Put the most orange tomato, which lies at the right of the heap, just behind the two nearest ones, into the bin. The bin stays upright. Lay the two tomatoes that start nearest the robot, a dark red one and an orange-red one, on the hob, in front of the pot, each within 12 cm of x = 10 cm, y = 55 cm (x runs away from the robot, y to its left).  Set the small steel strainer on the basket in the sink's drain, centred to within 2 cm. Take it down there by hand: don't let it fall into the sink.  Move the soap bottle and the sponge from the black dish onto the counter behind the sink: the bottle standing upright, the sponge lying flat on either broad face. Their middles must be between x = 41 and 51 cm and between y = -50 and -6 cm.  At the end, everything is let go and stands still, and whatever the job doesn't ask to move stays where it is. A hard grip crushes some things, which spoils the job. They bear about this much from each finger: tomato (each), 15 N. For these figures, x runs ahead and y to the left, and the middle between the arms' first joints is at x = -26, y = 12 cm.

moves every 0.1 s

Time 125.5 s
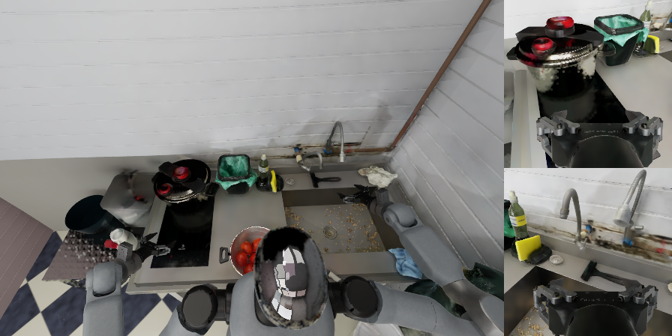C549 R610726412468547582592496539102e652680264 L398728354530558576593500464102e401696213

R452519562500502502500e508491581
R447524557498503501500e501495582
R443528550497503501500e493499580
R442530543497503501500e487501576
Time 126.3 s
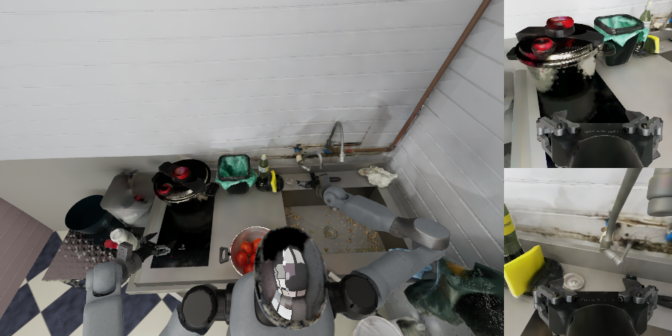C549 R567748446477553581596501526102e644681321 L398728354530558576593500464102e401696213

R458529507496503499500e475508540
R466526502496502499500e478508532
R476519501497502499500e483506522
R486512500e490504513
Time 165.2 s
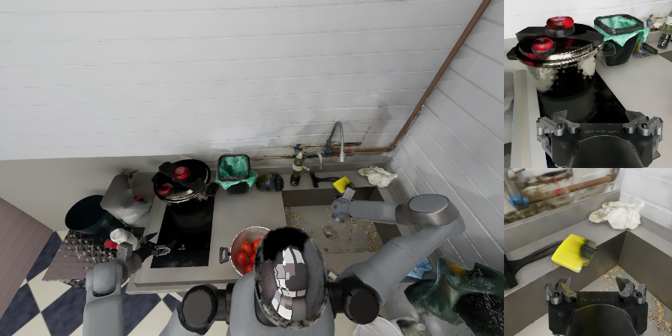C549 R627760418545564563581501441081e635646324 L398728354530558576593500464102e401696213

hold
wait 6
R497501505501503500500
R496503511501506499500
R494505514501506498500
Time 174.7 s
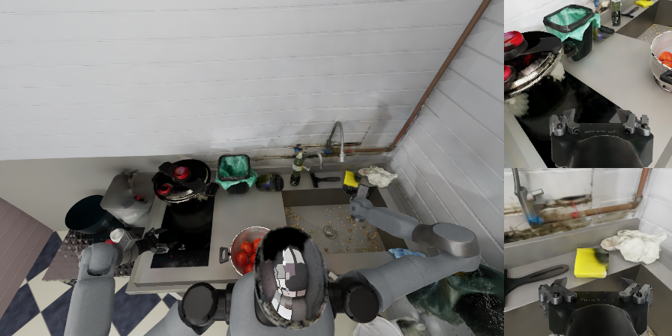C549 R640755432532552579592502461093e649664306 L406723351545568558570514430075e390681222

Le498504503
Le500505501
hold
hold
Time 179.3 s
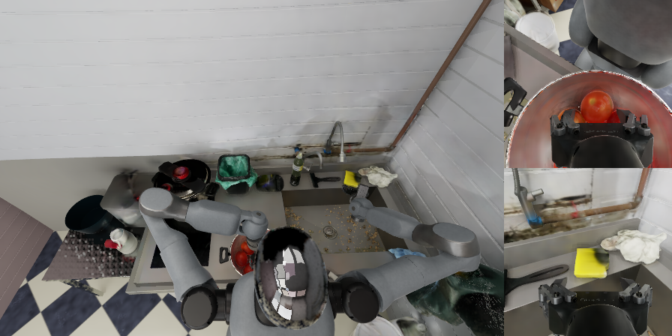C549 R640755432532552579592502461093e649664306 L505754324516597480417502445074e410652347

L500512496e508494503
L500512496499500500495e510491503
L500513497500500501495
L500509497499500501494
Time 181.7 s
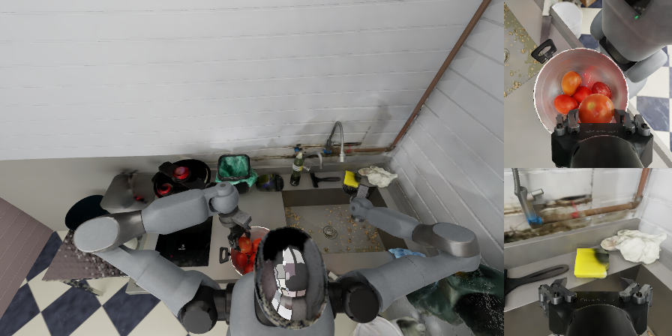C549 R640755432532552579592502461093e649664306 L485720335521597486440501420060e389635312

hold
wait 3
L497500513500496498500e496505497
L484504546502485495500e486516490
L458513586503472492500e475531481
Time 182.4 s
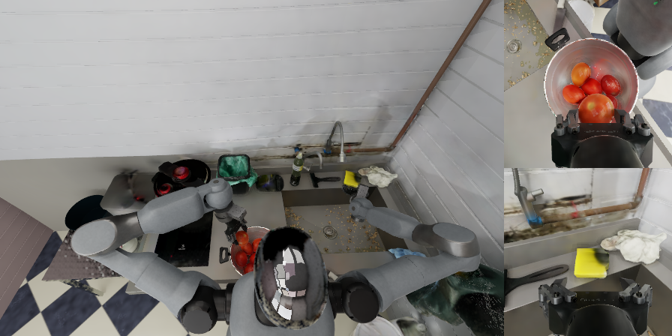C549 R640755432532552579592502461093e649664306 L480721348527596491452505412060e385639309

L421531606502461491500e469544473
L381558600500455495500e469551466
L418542553499472498500e483531479
L407555528497474501500e486530477
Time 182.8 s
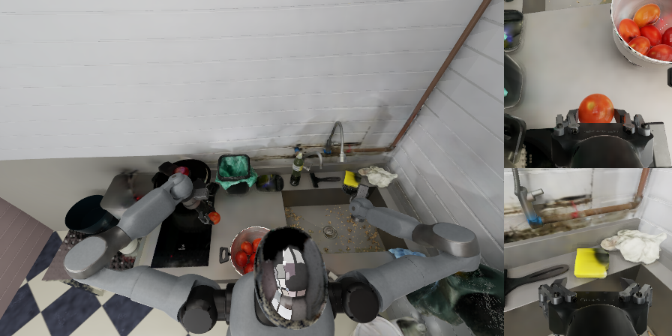C549 R640755432532552579592502461093e649664306 L444739379533594507499508400060e375655299

L379578515495470504500e485538470
L408563504494477503500e490529479
L435548489495485503500e495519484
L447537490497489503500e496515487
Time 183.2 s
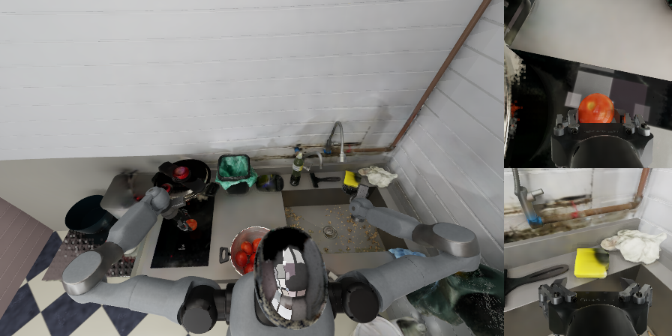C549 R640755432532552579592502461093e649664306 L409763380525596510528503404060e371666291

L464528489496492501500e497511491
L493503500
L498500501
hold
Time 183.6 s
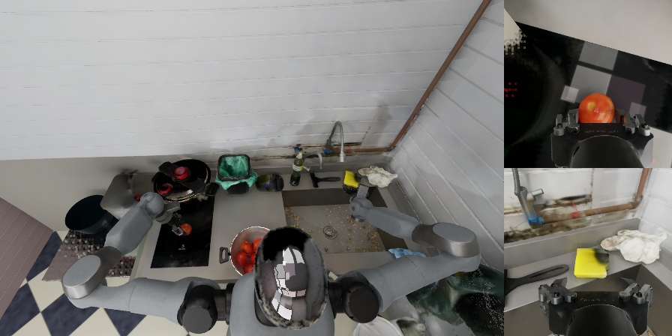C549 R640755432532552579592502461093e649664306 L404767378525597509531501405060e371668289

hold
L499500500500500501516
L499499500500500501516
L500499500500500500512
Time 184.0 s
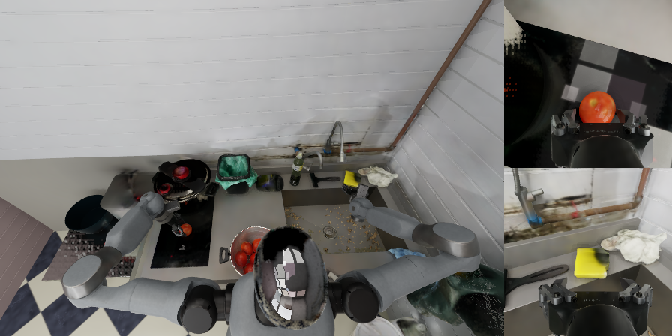C549 R640755432532552579592502461093e649664306 L403767378524597509532501405074e371668289

hold
L498487499
L495475498
L504463495501505500500
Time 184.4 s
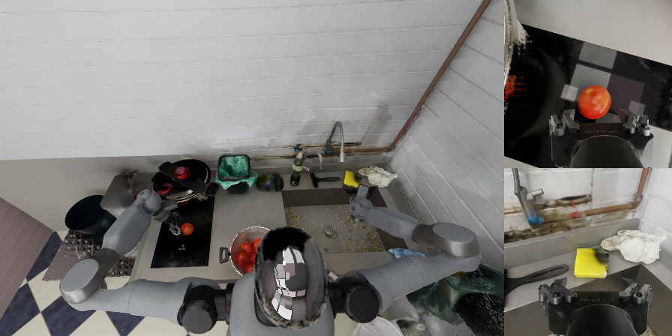C549 R640755432532552579592502461093e649664306 L402761377524597508530500405076e370669287

L514457490500511500500
L527459487500515500500
L531465486500517500500
L534468484500519500500
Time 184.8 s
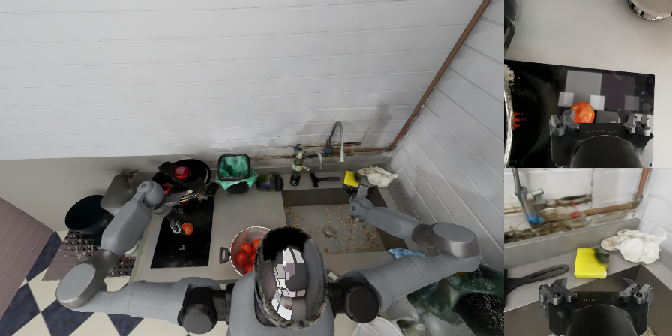C549 R640755432532552579592502461093e649664306 L412745371525597502509499400076e370668285

L534468484500519501500
L534468483500519501500e506466507
L533468483499519501500e509456508
L531470483499518501500
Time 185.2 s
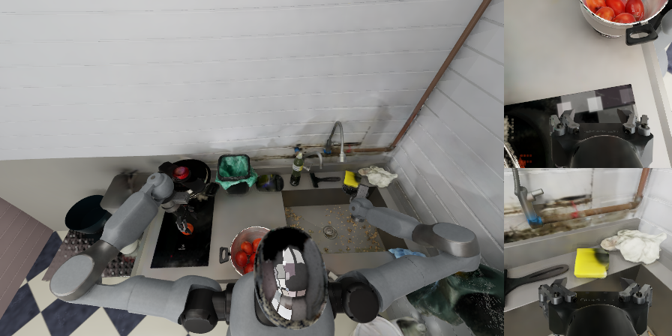C549 R640755432532552579592502461093e649664306 L426731365525597495482499402076e373655288

L531470483499518501500
L529472484499517501500e517456506
L526473485499516502500e519456505
L514486491499508501500
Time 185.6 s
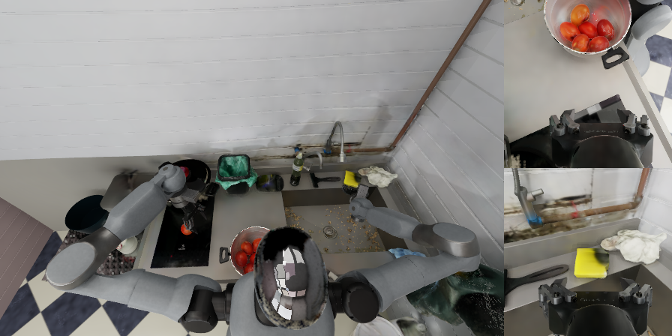C549 R640755432532552579592502461093e649664306 L437720359522597488461498408076e379640291

L503497497
hold
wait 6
L504500501501503502500e503495504
L515502503503511505500e512483515
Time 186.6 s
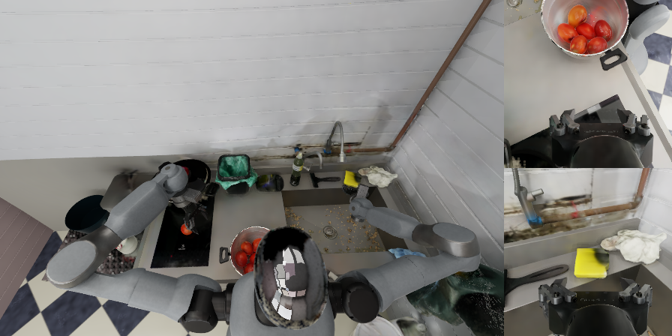C549 R640755432532552579592502461093e649664306 L439720359520597488457497410076e381637294

L534507503504522509500e525469532
L554516497503533510500e538464550
L573528484500541508500e550467563
L585538464495545504500e558477571
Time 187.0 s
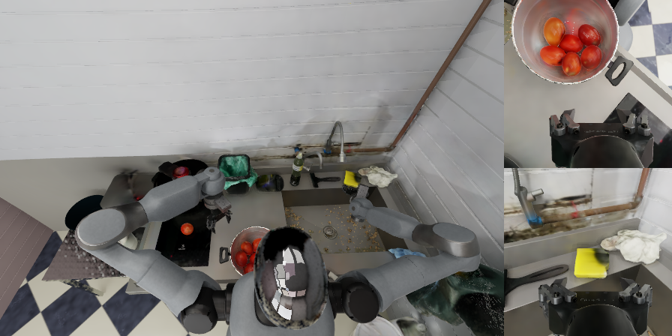C549 R640755432532552579592502461093e649664306 L463728356502599486420493440076e397625313

L587542443491547500500e562490571
L577539430489543497500e559502564
L557530432489534496500e549508549
L533518451492521497500e532508530
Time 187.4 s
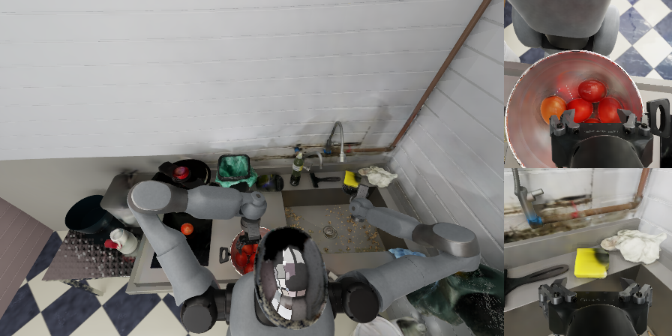C549 R640755432532552579592502461093e649664306 L490742332495596473401492491076e418624335

L513507479496508499500e513504512
L503501495
hold
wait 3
L501506498500500501500
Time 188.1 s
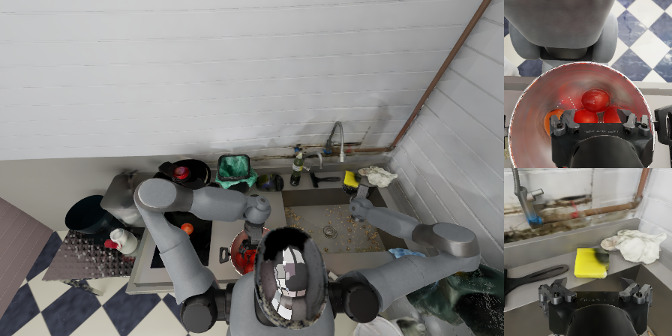C549 R640755432532552579592502461093e649664306 L492743329494596472400492495076e421625338

L500512496500501502500
L498513496
L497513495500500502500
L498514494500500503500e514501508
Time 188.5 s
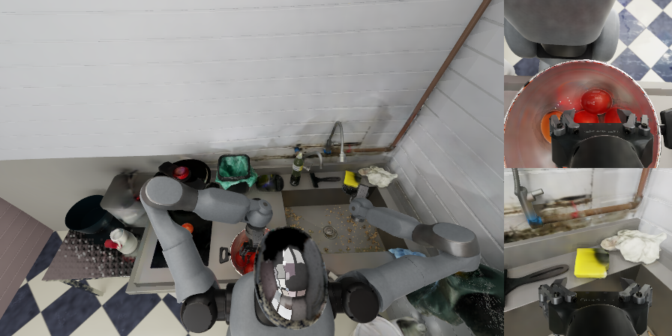C549 R640755432532552579592502461093e649664306 L492748328492596472401490495076e424626341

L498514494499501503500
L497514495
L498514496500500502500
L498512495
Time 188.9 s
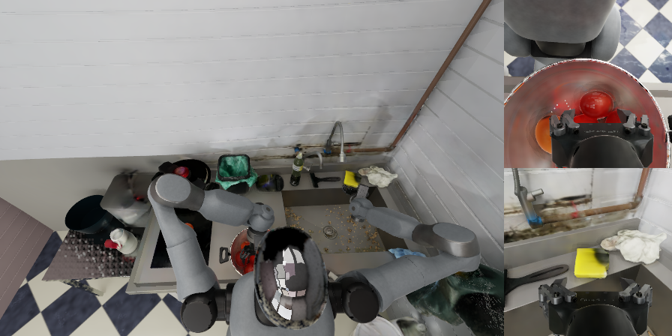C549 R640755432532552579592502461093e649664306 L491753326489595472401487496076e429627344

L497512495
L497514495
L497511495
L497511495
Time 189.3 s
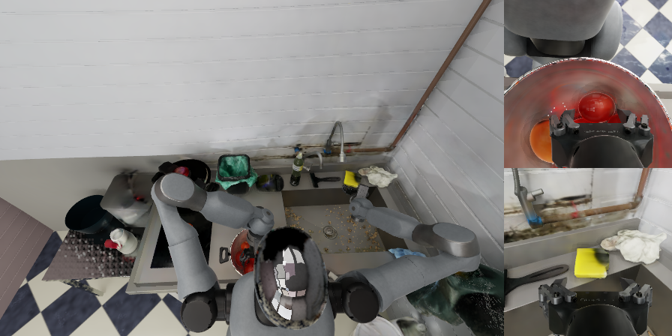C549 R640755432532552579592502461093e649664306 L490757325488595472401487496076e430630346

L497513495e501513509
L497510494e500513508
L498509494499500501495
L499511496500500501495
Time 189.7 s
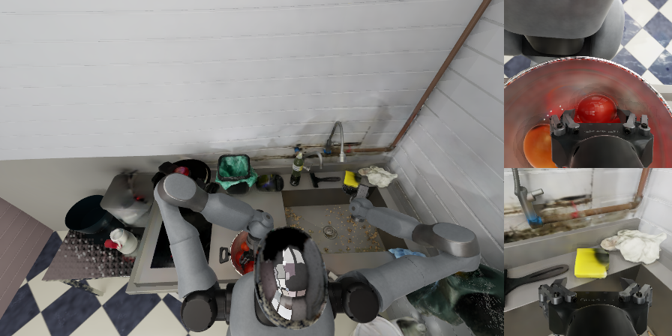C549 R640755432532552579592502461093e649664306 L490762323488595471401486496074e430633348

L499509497500500500494
L499504498500500500494e498505502
L499501499500500500494
L500500499500500500494
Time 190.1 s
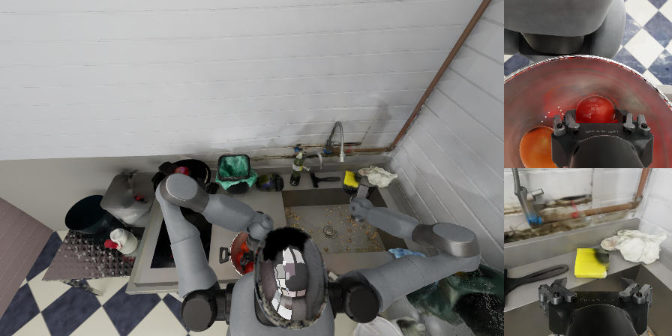C549 R640755432532552579592502461093e649664306 L489763323487595471401486496067e431635349

L500500499500500500494
L500500499500500500494
L500500499500500500494
L500500499500500500494
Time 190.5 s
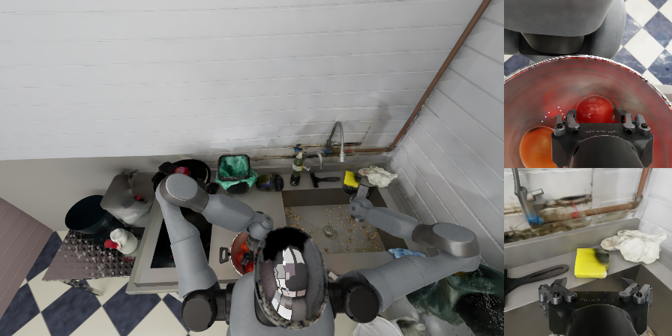C549 R640755432532552579592502461093e649664306 L489763323487595472401485496063e431635349

L500500499500500500495
L500500499500500500507
L501489501
L502477503
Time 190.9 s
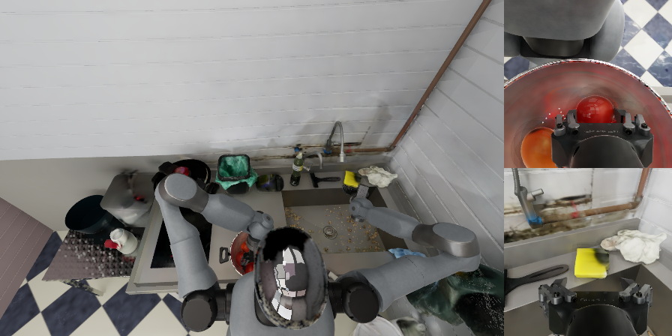C549 R640755432532552579592502461093e649664306 L489760322487595471401485496062e429633348

L502462507501495500500
L502453507501490500500
L502449508501487499500
L500449508501485499500
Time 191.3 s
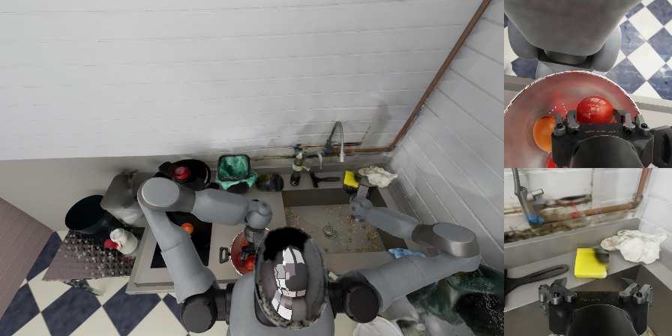C549 R640755432532552579592502461093e649664306 L490741323492595469403485482062e421625337

L490453512502484500500
L480456515502484500500e470481455
L470463518501486500500e468485453
L463468521501488500500
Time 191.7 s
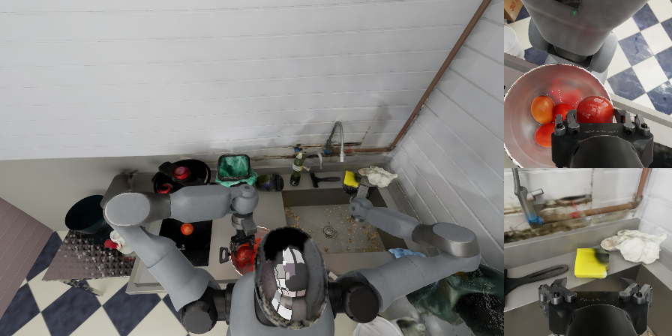C549 R640755432532552579592502461093e649664306 L480725328498595469408485463062e408619321

L465473518500488500500
L468475516500489500500e481495462
L482485510500494500500e494490475
L494494507501497500500
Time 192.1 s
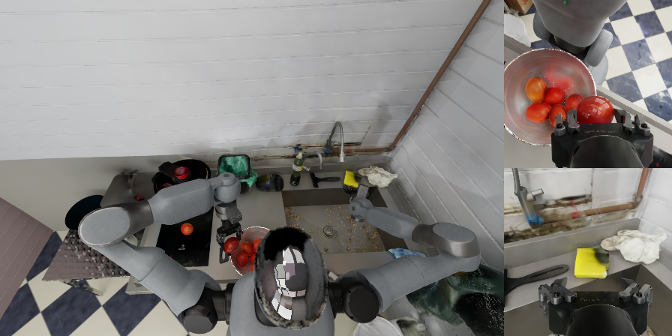C549 R640755432532552579592502461093e649664306 L470717333501595469413485453062e400619310

L499499502
L499499502
hold
hold
hold
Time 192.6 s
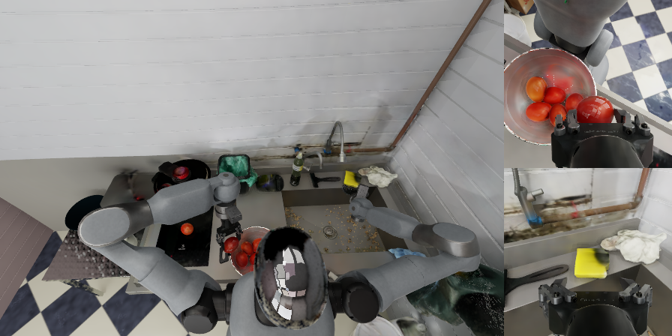C549 R640755432532552579592502461093e649664306 L470717333501595469413486452062e400619309

hold
hold
L496504508501498499500e495504500
L486515528502491496500e485515500
L469533550502482494500e474529500
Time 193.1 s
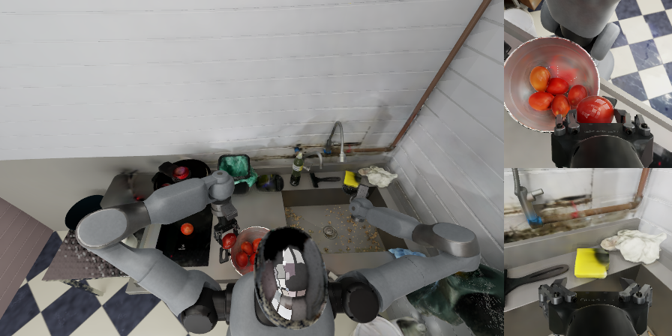C549 R640755432532552579592502461093e649664306 L466722341507596472417490444062e396624309

L444554560502476494500e467541499
L421574553500473497500e464548494
L406587531497473500500e467549490
L404589505495476503500e472545486
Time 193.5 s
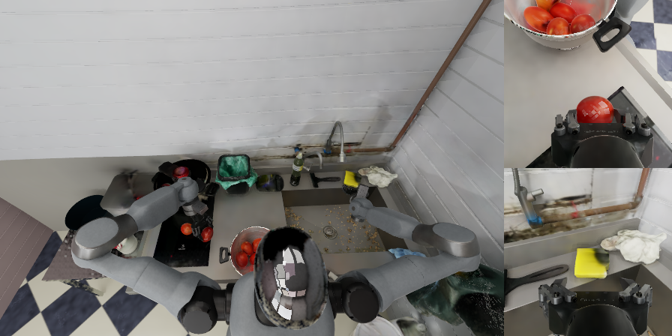C549 R640755432532552579592502461093e649664306 L433752359519595477442492419062e383641306

L417577486495482505500e479537485
L448550483496489503500e488523490
L481519492498496501500e496508497
L496503500
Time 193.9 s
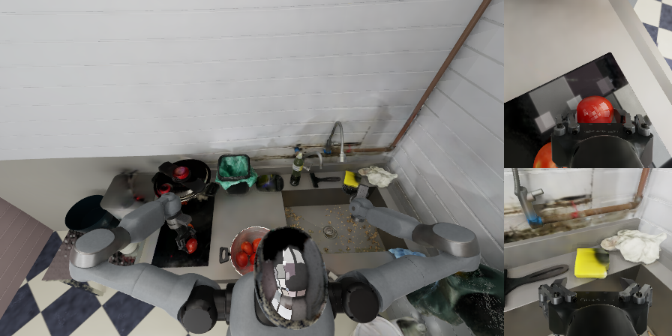C549 R640755432532552579592502461093e649664306 L415770355519595475454486412061e378650303

hold
hold
L500500501500500500507
hold
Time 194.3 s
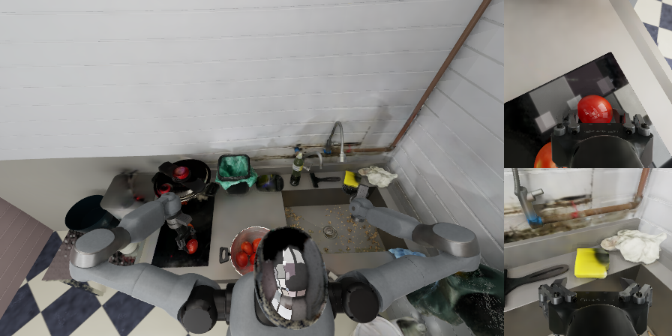C549 R640755432532552579592502461093e649664306 L415770355518595475454486412059e378650303

hold
L501500501500500500507
hold
hold
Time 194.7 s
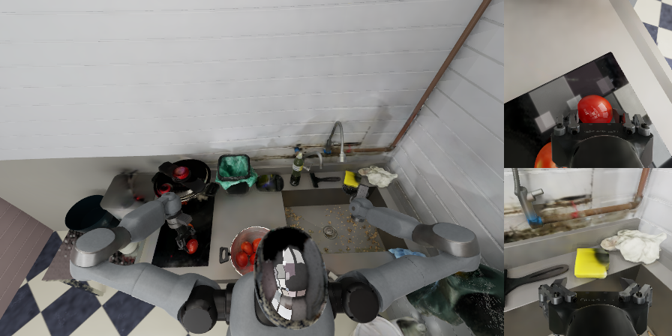C549 R640755432532552579592502461093e649664306 L415769355518595475454485412058e378650303

hold
hold
L500499500500500500520
L500499500500500500520
L500499500500500500515
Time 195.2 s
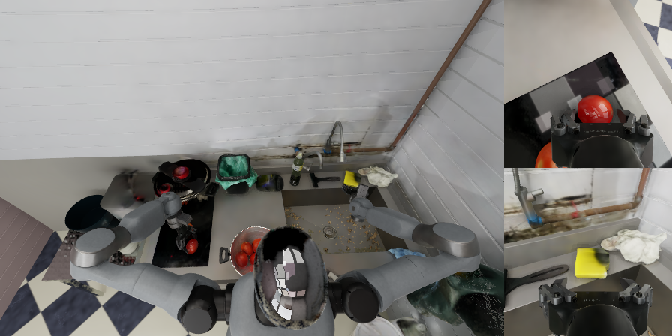C549 R640755432532552579592502461093e649664306 L415769355519595475454486412075e378650303

hold
L498488502e505486501
L496477505e507480499
L500463506
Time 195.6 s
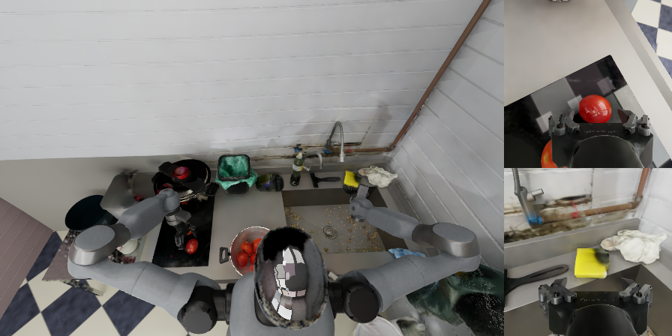C549 R640755432532552579592502461093e649664306 L415762356519595475454486412077e380645303

L507456501
L518454496e512468489
L526456491e517461490
L525461489500501501495
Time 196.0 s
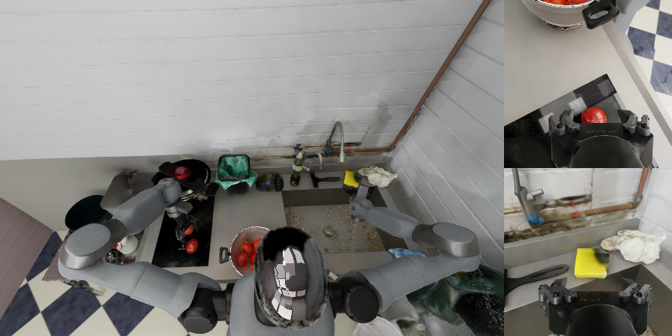C549 R640755432532552579592502461093e649664306 L423744355519595475455486412077e384634298

L523465488500501501495
L514480492e513479494
L505494497e510485500
L498502497
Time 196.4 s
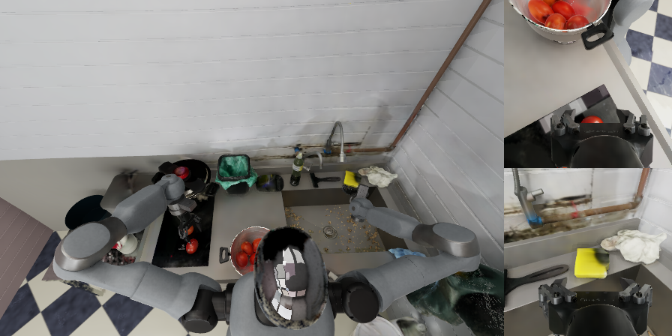C549 R640755432532552579592502461093e649664306 L427737353518595475454486412073e388627296

L500502498
L500501498
L500501498
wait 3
L506499502500500499500e502498502
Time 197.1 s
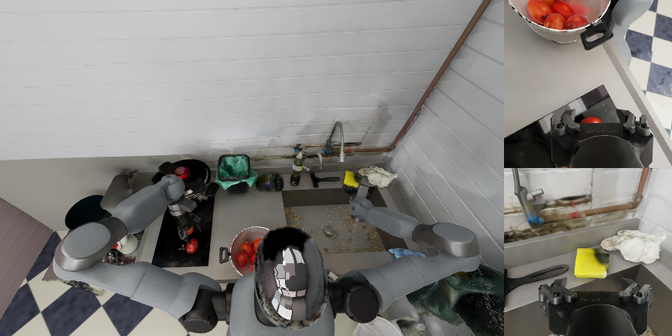C549 R640755432532552579592502461093e649664306 L428737353518595475454486412073e389626297

L526495508502500497500e510489507
L552490514505499495500e522478513
L573488515506499495500e533470519
L588491509505499495500e542467525
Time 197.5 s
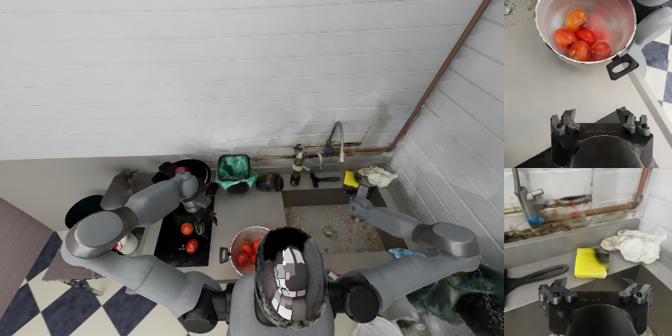C549 R640755432532552579592502461093e649664306 L452733358526595482456496410073e399618302

L597498501504498495500e551467528
L598507489503498496500e558470529
L591517477501498498500e562475530
L578524468499498500500e562482528
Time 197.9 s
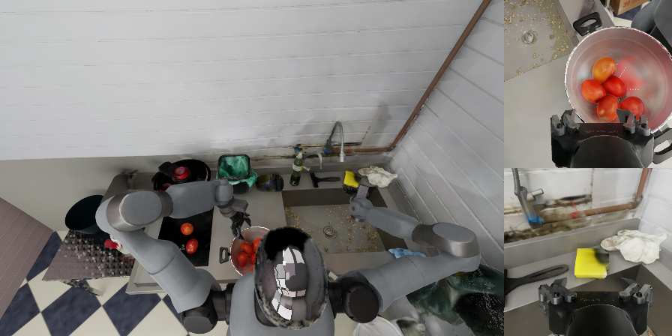C549 R640755432532552579592502461093e649664306 L491736354533594488461502408073e422606314

L561529463498497502500e559488525
L543529463498498504500e551493520
L527524468498499504500e539497515
L514515480499499503500e524499509
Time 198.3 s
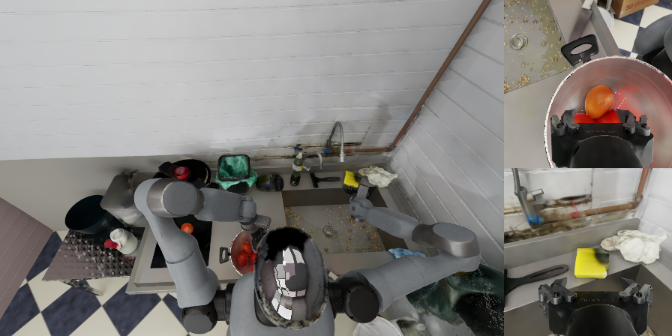C549 R640755432532552579592502461093e649664306 L508746342530595488465499407073e440603321

L504506491e509500504
L501502497
L501500500
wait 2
L502506498
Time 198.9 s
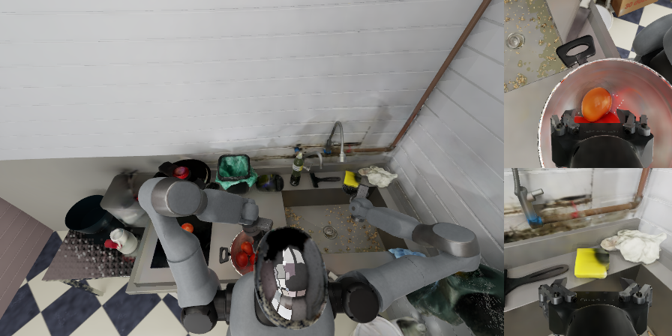C549 R640755432532552579592502461093e649664306 L508748341529595488465498406073e442604322

L503511497
L502511496e484516518
L502511496e478519521
L505512495
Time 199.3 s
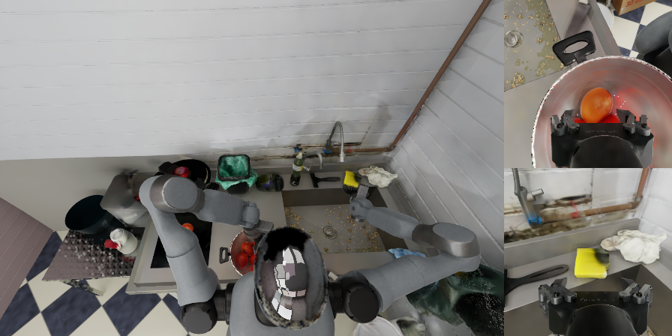C549 R640755432532552579592502461093e649664306 L509752340529595488465498406073e438609328

L503509496
L502509497e490514514
L503512498e488519518
L506513497
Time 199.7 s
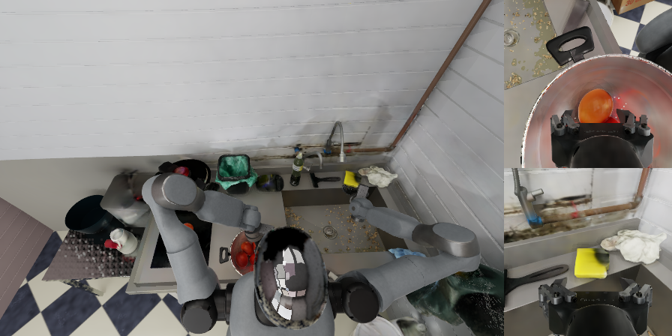C549 R640755432532552579592502461093e649664306 L510757338528595487465498406073e436614334

L505513498
L504513499500500500495e496516515
L504512499500500500495e493519516
L504506500500500499494
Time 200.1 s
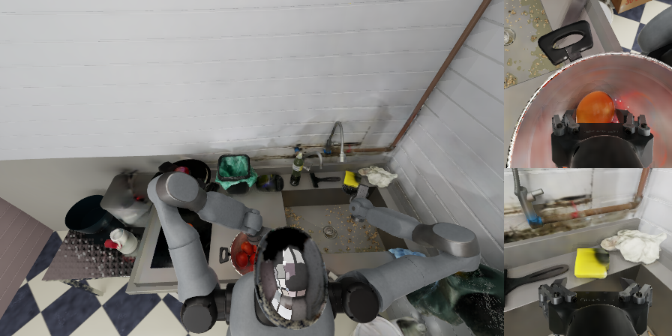C549 R640755432532552579592502461093e649664306 L512762337528595487465498407069e435619339

L502501501500500499494
L501499502500500500494
L501500501500500500494
L501500501500500500494
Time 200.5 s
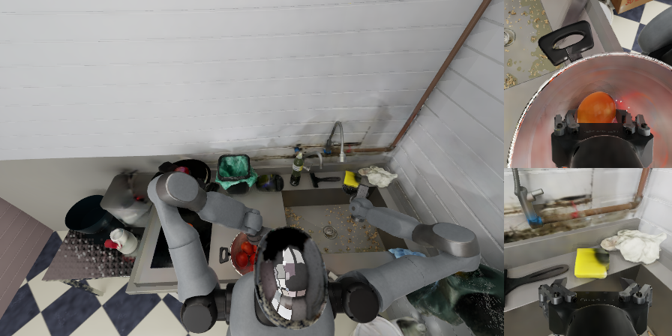C549 R640755432532552579592502461093e649664306 L512762337528595487464498407064e435620340

L501500501500500500495
L501500501500500500495
L499489502500500500507
L498479502
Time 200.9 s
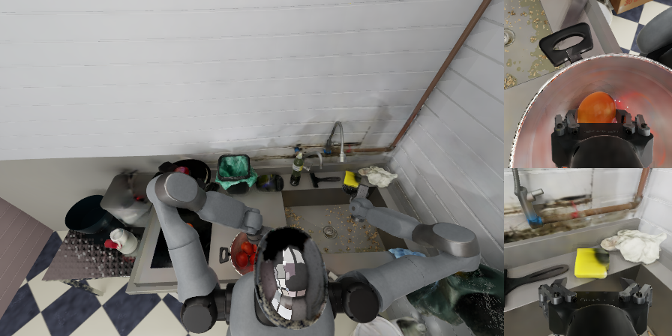C549 R640755432532552579592502461093e649664306 L511759338528595486464497407063e434618338

L497464503
L496456500e479480467
L498451501e480479463
L499451500
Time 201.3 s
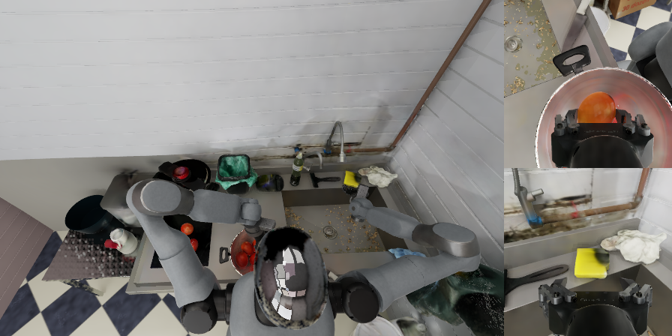C549 R640755432532552579592502461093e649664306 L510742337528595486464497407063e427611326

L496452508
L494453517
L492463526
L491472530e497494486
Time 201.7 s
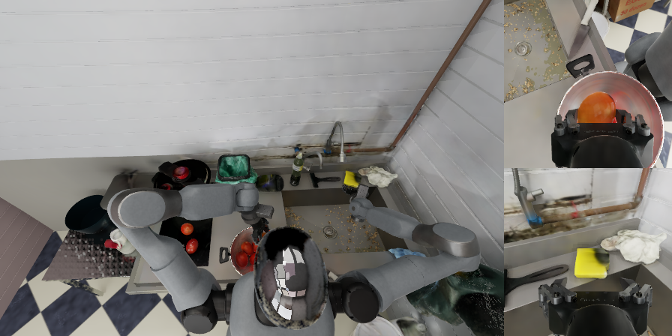C549 R640755432532552579592502461093e649664306 L507725343528595486464497407063e422607315

L494485519e501495492
L498494509
hold
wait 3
L501499505501501500500e500500501
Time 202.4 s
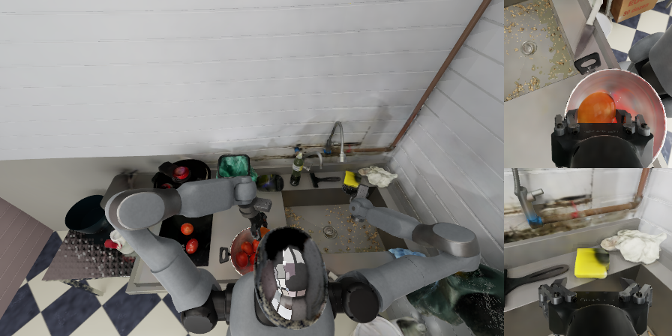C549 R640755432532552579592502461093e649664306 L506723347528595487464498407063e422606314

L503496517503502499500e501502505
L506493534505504497500e503504511
L508489551507505497500e505507517
L506486565509506498500e508509522
